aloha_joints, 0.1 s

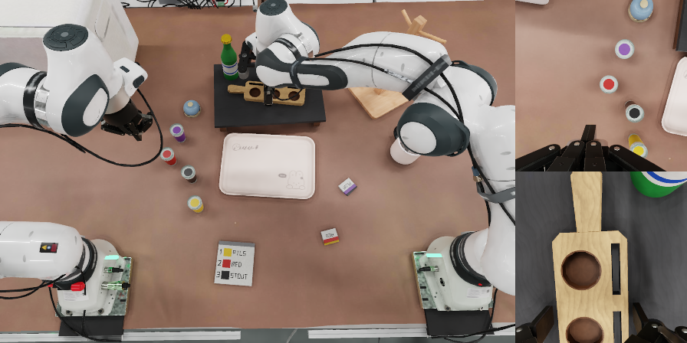R joints 36 54 10 -66 -8 119 -36, 553 -6 64, 0 1 -100, 99 -11 0, 87. L joints -3 -38 -28 -154 -18 118 -24, 301 346 261, 0 0 -100, 13 -99 0, 1. Camera -96 26 1037, 35 1 -94, -1 -100 -2
[-0.051, -0.659, -0.484, -2.681, -0.307, 2.051, -0.414, 0.01, 0.625, 0.951, 0.176, -1.156, -0.139, 2.085, -0.627, 1.00]

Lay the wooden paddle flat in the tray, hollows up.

[-0.051, -0.659, -0.484, -2.681, -0.307, 2.051, -0.415, 0.00, 0.626, 0.952, 0.174, -1.150, -0.140, 2.077, -0.625, 1.00]
